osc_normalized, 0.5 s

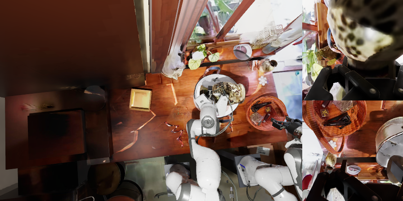R 346 -333 225, 47 3 -88, 1 100 4, 89. L 565 36 139, 55 -34 -76, -79 8 -61, 81. Camera 398 443 1401, 13 -2 -99, -12 -99 0

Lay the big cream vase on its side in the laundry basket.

[0.000, 0.000, 0.000, 0.000, 0.000, 0.000, -1.00, -0.005, -0.068, -0.105, -0.051, 0.012, 0.039, 0.06]
